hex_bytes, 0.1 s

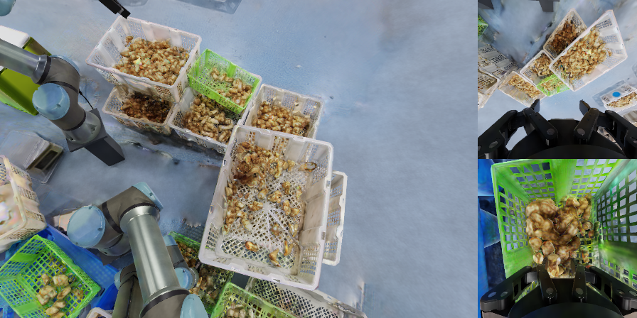R -193 1216 -51, 0 100 0, 49 0 87, 55. L -376 576 776, 39 89 23, -46 -2 89, 88. Camera 1290, 0 92 38, 100 0 0

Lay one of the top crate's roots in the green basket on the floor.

8048037B5800800800616800800800800800800000
